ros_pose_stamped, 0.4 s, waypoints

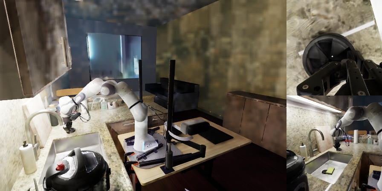R 585 -373 175, -1 0 -100, 41 91 0, 9. Camera 448 1038 834, -40 -89 -24, -91 41 0
pose: {position: {x: 0.5849, y: -0.3733, z: 0.1747}, orientation: {x: -0.208, y: -0.978, z: 0.002, w: 0.003}}
gripper: {position: 0.0085}

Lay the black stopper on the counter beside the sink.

pose: {position: {x: 0.5846, y: -0.3723, z: 0.1747}, orientation: {x: -0.208, y: -0.978, z: -0.002, w: 0.001}}
gripper: {position: 0.0301}
